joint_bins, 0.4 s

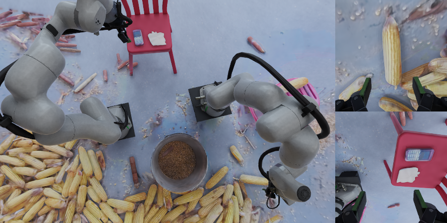R joints -67 31 -143 -130 6 112 -122, -401 -111 510, 0 26 -97, -100 0 0, 84. L joints 17 26 0 -125 -1 151 -47, 538 490 150, 1 -1 -100, 92 -39 1, 77. Camera 220 -47 1388, -20 5 -98, 23 97 0

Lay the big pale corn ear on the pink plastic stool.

128 128 128 128 128 128 128 235 128 129 128 129 127 128 129 215
